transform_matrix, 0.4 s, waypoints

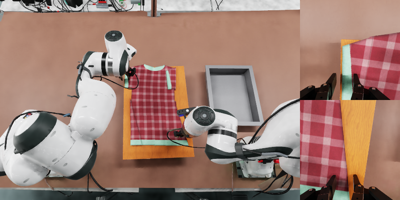R 64 -149 115, 0 0 -100, 19 -98 0, 36. L 389 174 114, -1 0 -100, 6 -100 0, 36. Camera -89 22 1038, 35 1 -94, 0 -100 -1
right matrix: 0.982 0.190 -0.005 0.064 0.190 -0.982 0.002 -0.149 -0.004 -0.003 -1.000 0.115; gripper: 0.036
left matrix: 0.998 0.061 -0.010 0.389 0.061 -0.998 0.004 0.174 -0.010 -0.004 -1.000 0.114; gripper: 0.036

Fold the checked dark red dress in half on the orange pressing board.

right matrix: 0.982 0.191 -0.005 0.065 0.191 -0.982 0.004 -0.147 -0.004 -0.005 -1.000 0.101
left matrix: 0.998 0.058 -0.006 0.391 0.058 -0.998 0.004 0.174 -0.006 -0.005 -1.000 0.099; gripper: 0.035
